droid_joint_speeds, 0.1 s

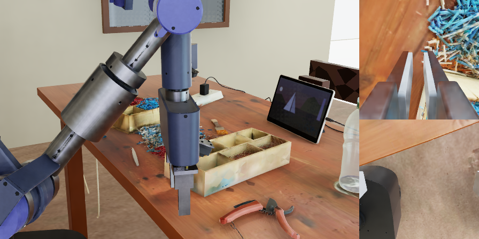R joints 119 -68 -67 -105 13 139 -4, 425 -480 111, 3 1 -100, -2 -100 -1, 90. L joints 1 56 15 -88 -89 70 -28, 557 235 91, 4 -3 -100, -67 -74 0, 9. Camera 312 -1129 452, 16 94 -30, 99 -17 1

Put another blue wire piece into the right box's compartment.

[0.00, 0.00, 0.00, 0.00, 0.00, 0.00, 0.00, 0.01, -0.03, -0.27, 0.02, -0.21, -0.05, 0.07, 0.43, 0.90]
